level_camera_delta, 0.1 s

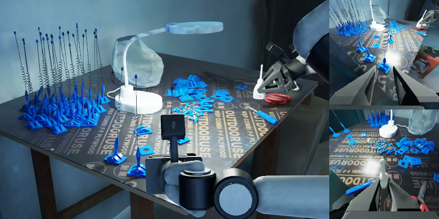R 288 415 1113, -85 53 1, 2 1 100, 15. L 9 416 676, -5 35 94, 100 -1 6, 41. Camera 486, 0 40 92, 100 1 0

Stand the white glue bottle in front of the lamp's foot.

R462497494501500500494 L500500500500500500501
